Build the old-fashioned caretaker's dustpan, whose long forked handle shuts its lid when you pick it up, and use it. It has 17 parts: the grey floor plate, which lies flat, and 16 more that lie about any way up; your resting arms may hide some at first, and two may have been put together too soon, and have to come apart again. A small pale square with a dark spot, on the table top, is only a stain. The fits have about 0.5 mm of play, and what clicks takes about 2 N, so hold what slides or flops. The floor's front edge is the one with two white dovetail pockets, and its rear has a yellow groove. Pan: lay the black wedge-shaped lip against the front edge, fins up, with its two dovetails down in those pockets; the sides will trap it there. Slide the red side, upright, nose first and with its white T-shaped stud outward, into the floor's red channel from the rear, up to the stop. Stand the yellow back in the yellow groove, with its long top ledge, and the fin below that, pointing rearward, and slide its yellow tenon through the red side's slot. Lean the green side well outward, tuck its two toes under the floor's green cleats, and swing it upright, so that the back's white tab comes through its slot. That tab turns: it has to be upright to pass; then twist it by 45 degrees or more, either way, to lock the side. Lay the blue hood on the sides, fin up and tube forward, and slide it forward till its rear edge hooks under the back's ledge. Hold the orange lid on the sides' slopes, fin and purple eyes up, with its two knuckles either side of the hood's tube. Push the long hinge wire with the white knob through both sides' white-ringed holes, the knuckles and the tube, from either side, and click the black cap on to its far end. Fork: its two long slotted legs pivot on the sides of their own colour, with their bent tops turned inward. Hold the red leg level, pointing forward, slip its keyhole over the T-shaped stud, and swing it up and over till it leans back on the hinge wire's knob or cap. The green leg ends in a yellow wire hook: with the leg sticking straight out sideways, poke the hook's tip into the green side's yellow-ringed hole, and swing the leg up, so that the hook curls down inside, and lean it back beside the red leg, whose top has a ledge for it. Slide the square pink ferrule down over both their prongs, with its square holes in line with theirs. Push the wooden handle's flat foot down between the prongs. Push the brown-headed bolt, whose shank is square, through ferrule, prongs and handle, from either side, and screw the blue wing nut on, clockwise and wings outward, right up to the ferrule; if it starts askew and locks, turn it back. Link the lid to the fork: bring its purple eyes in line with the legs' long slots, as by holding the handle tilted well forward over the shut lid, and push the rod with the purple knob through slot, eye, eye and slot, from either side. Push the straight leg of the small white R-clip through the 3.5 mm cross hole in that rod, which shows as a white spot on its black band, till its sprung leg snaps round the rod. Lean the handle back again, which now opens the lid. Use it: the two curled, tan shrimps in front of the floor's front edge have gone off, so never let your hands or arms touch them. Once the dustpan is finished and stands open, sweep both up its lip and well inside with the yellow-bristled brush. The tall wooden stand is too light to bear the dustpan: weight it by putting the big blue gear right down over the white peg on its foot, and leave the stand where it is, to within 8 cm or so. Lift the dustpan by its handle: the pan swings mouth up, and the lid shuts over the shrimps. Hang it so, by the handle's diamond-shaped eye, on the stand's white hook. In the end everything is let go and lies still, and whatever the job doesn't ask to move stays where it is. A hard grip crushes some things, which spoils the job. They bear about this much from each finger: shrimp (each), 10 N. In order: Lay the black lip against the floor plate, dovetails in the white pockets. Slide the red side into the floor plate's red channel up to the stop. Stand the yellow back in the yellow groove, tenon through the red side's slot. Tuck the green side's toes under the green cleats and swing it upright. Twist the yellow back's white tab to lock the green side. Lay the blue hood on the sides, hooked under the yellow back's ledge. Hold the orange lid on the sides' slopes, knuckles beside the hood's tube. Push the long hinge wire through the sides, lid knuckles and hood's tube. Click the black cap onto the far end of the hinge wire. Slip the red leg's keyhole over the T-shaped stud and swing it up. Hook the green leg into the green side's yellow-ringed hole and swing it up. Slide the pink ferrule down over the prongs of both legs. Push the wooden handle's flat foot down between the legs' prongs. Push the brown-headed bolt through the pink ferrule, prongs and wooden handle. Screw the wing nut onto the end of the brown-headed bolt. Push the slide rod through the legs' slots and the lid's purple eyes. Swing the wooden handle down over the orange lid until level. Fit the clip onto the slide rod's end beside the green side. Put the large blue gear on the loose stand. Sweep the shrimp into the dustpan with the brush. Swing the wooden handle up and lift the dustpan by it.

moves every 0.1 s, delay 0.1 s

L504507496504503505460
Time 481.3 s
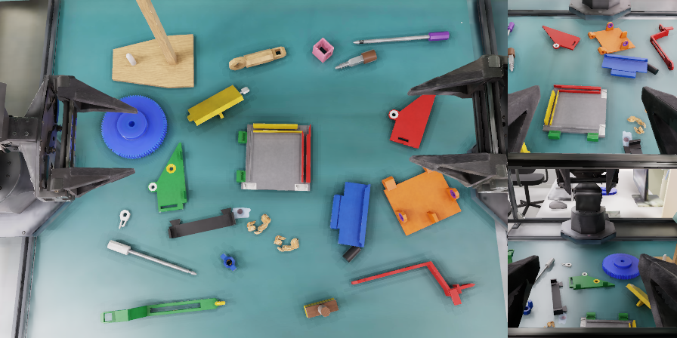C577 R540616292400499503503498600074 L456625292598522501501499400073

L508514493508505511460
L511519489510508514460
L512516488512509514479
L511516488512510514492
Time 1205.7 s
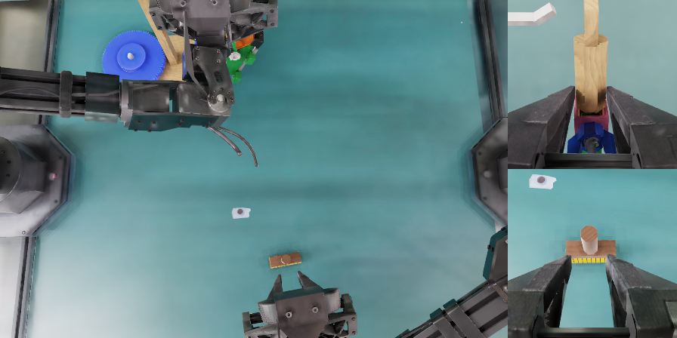C577 R508670247489570571599500516025 L481612351502497600600498498021

L501497499503503502490
L501497499503503502490
L501498499503503502490
L502498499502502501490
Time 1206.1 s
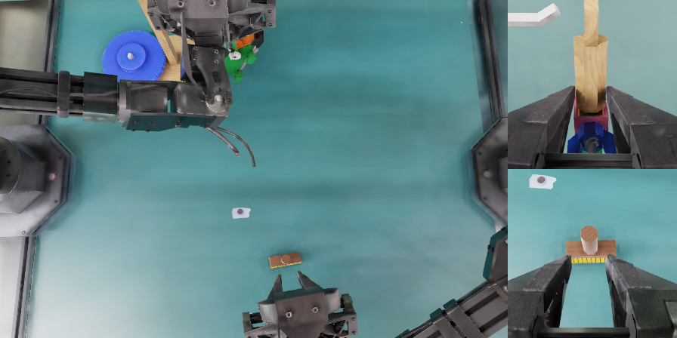C577 R508670247489570571599500516025 L481611351503496600600498497021

L501498499
hold
hold
hold
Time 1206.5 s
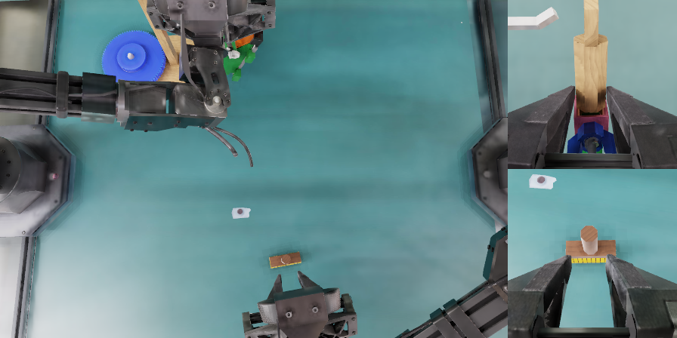C577 R508670247489570571599500516025 L481611350504495600600499496021

hold
hold
hold
hold
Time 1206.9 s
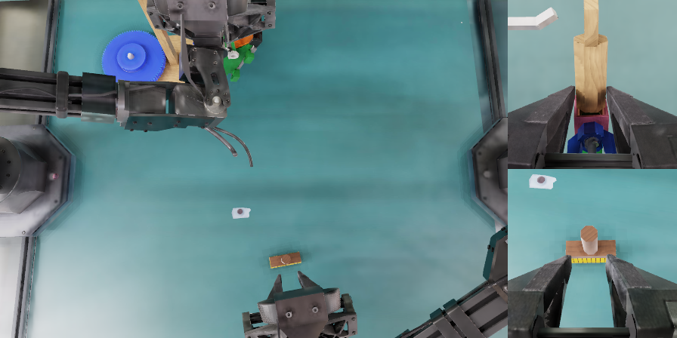C577 R508670247489570571599500516025 L481611350504495600600499496021

hold
hold
hold
hold
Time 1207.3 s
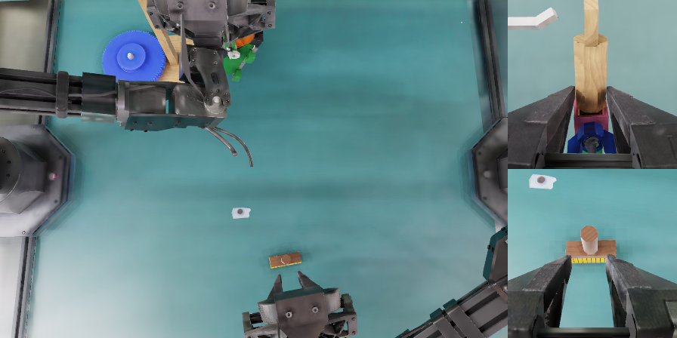C577 R508670247489570571599500516025 L481611350504495600600499496021

hold
hold
hold
hold
hold
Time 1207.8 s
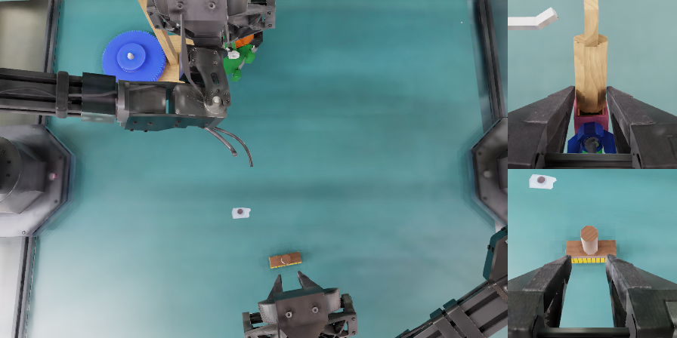C577 R508670247489570571599500516025 L481611350504495600600499496021

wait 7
L497500500
L494500500
L493500500
L493500500
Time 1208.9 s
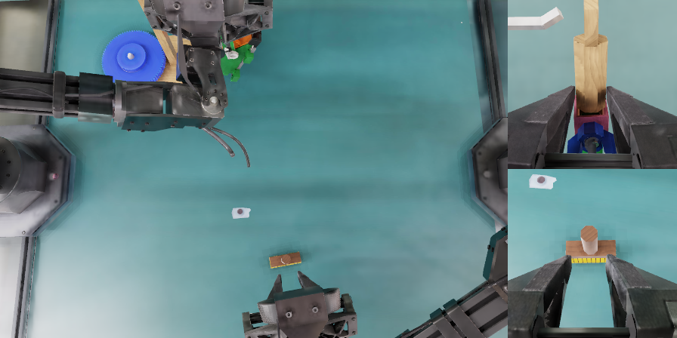C577 R508670247489570571599500516025 L480611350504495600600499496021

L492500500
L493501499
L496500499
L498500500
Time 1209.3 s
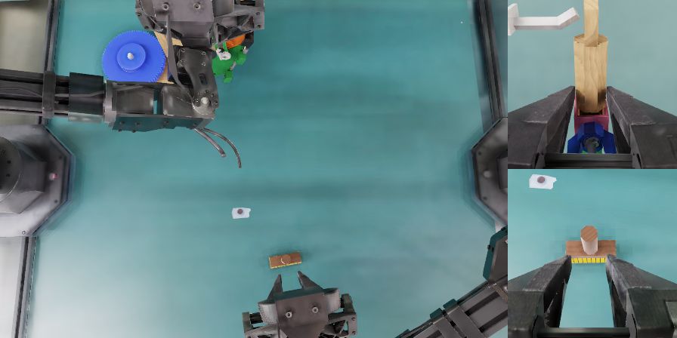C577 R508670247489570571599500516025 L478611350504495600600498496021

hold
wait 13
L497501500
L493502501499499501490
L491502501
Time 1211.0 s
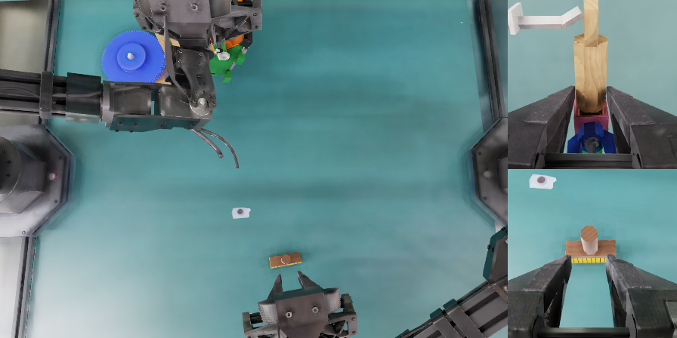C577 R508670247489570571599500516025 L477611350504495600600499496021

L490502501
L490503501
L490503501
L490504501
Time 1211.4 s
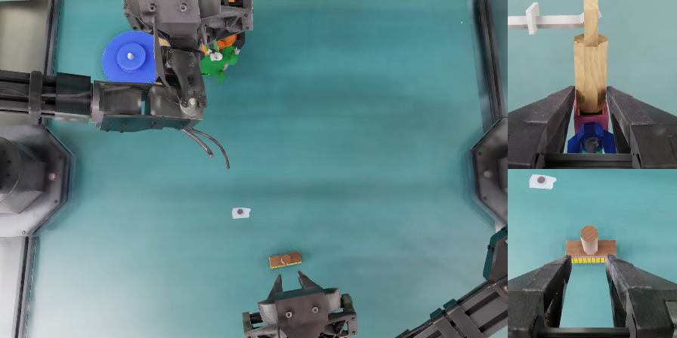C577 R508670247489570571599500516025 L474611350504495600600499496021

L490503501
L493503501
L494503500
L493503500
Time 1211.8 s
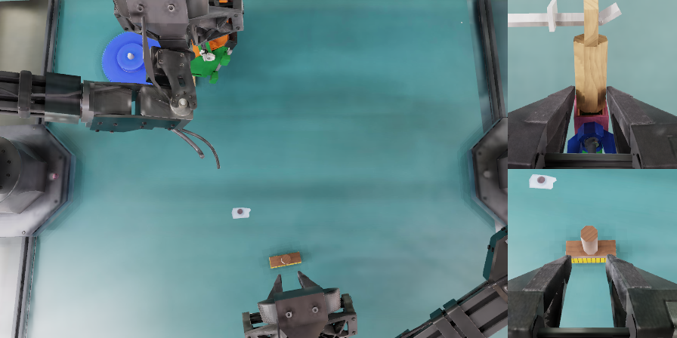C577 R508670247489570571599500516025 L471612350504495600600499496021

L494503500
L496502501
L498502501
L499502501
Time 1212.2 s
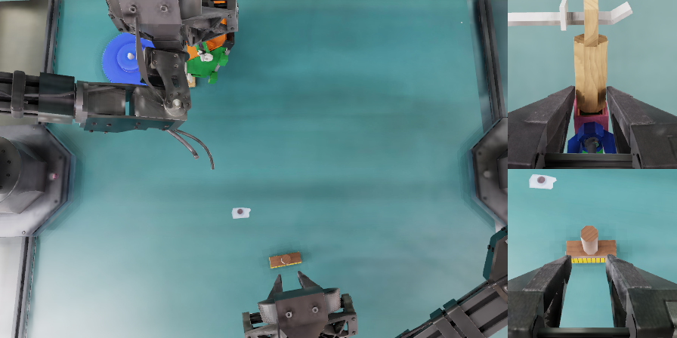C577 R508670247489570571599500516025 L470612350504496600600499496021

L500502500
L500503501
L500502500
hold
L500502500
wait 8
L501503500
L501506500
L500507499
L500508499
L501505499
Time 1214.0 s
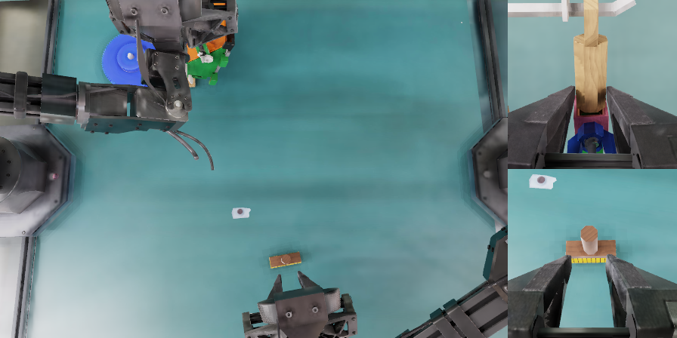C577 R508670247489570571599500516025 L469613350503496600600499497021

L500503499
hold
hold
hold
L501502499
L501502499
L501502500
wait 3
L500501500499501500514
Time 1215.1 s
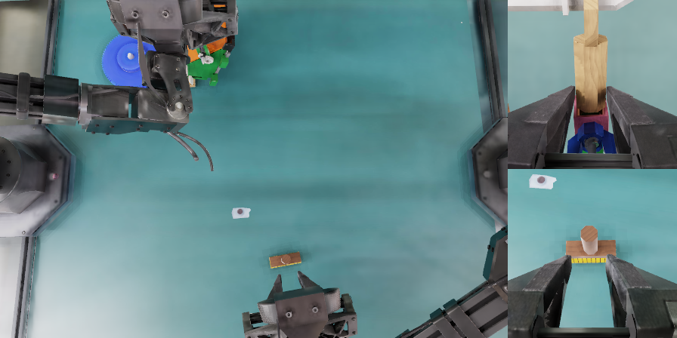C577 R508670247489570571599500516025 L469614350503495600600499497021

hold
hold
L499499500499500500492
L499499500500500500491
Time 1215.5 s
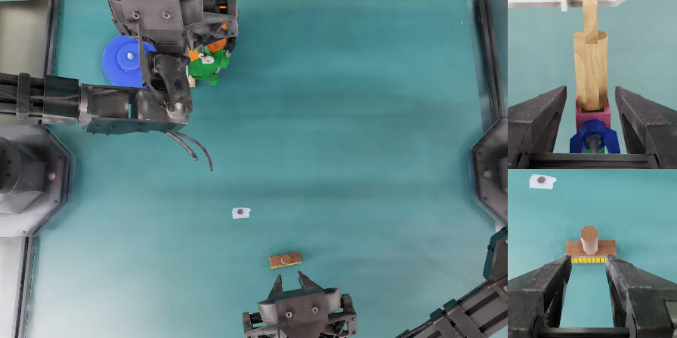C577 R508670247489570571599500516025 L469615350504496600600499496030

L500499500500500500495
hold
hold
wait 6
L500500500500500500519
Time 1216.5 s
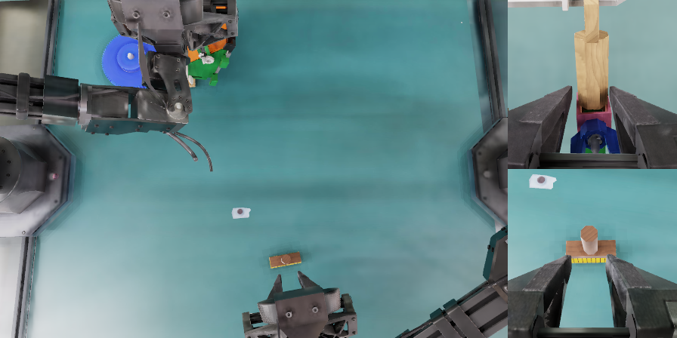C577 R508670247489570571599500516025 L469615350504496600600499496026

L500500500500500500519
L500500500500500500510
hold
hold
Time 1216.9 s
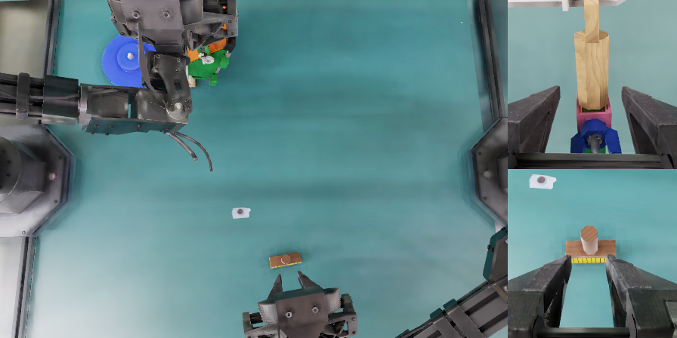C577 R508670247489570571599500516025 L469615350504496600600499496044

hold
L500500489
L499501479
L500501472
L501502471
L499503476
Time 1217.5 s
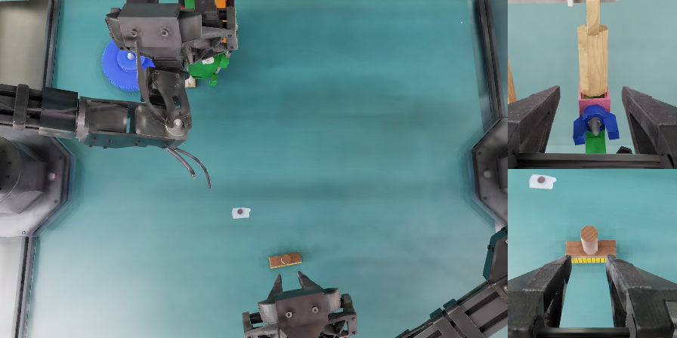C577 R508670247489570571599500516025 L469614343504496600600499496044

L499503485
L499503488
L498503489
L499503489
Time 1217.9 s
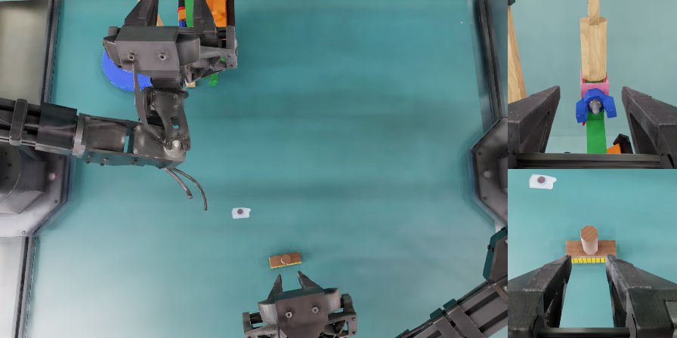C577 R508670247489570571599500516025 L469614338504496600600499496044

L500504489
L500504490
L500504490
L501504490
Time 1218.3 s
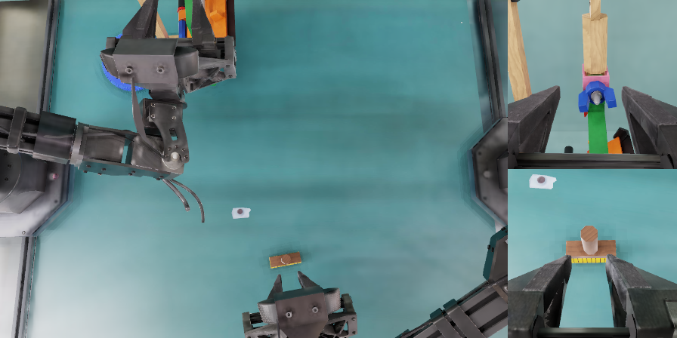C577 R508670247489570571599500516025 L469614335504496600600499496044

L501504493
L501503496
L501504498
L502504498
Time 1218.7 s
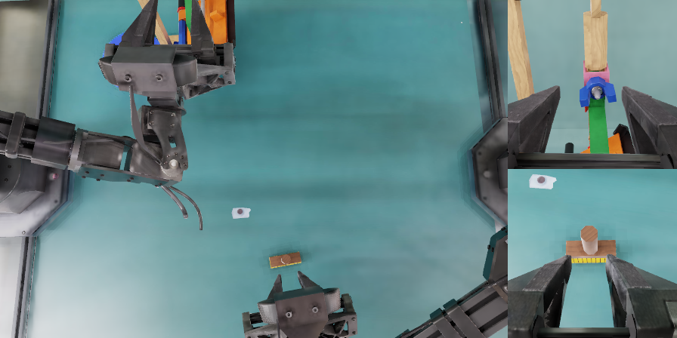C577 R508670247489570571599500516025 L469614333504496600600499496044

L502504498
L502504498
L502503499
L501503500
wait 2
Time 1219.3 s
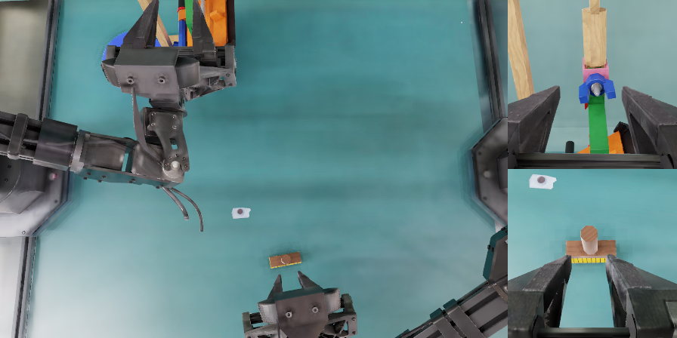C577 R508670247489570571599500516025 L469615333504496600600500496044

hold
hold
hold
hold
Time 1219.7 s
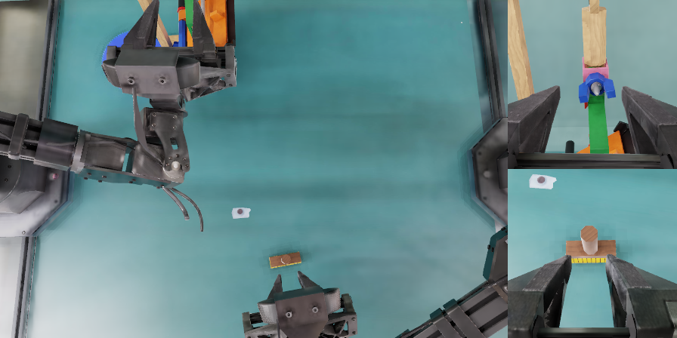C577 R508670247489570571599500516025 L469615333504496600600500496044

hold
hold
hold
hold
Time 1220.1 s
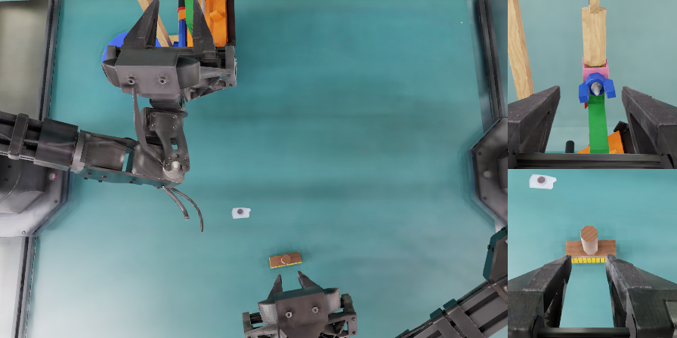C577 R508670247489570571599500516025 L469615333504496600600500496044

hold
hold
hold
hold
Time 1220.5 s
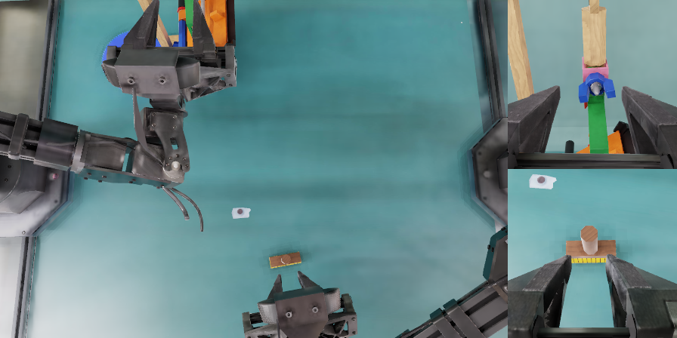C577 R508670247489570571599500516025 L469615333504496600600500496044

hold
hold
hold
hold
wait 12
done
